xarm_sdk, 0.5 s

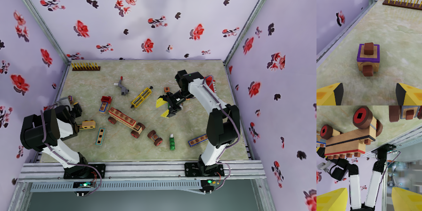R 251 -79 187, -30 76 -57, -91 -41 -7, 48. L 359 447 36, 84 33 -42, 37 -93 0, 58. Camera -121 -44 912, 48 -3 -88, -2 -100 2
right.set_servo_cartesian([250.9, -79.1, 186.5, -172.7, 54.6, -59.5])
right.set_gripper_position(437)
left.set_servo_cartesian([358.5, 447.2, 35.9, 179.9, -65.0, 21.6])
left.set_gripper_position(528)

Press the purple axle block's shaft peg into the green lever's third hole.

right.set_servo_cartesian([250.8, -78.9, 186.7, -172.6, 54.6, -59.4])
right.set_gripper_position(436)
left.set_servo_cartesian([361.9, 449.0, 43.7, 180.2, -67.3, 21.3])
left.set_gripper_position(526)
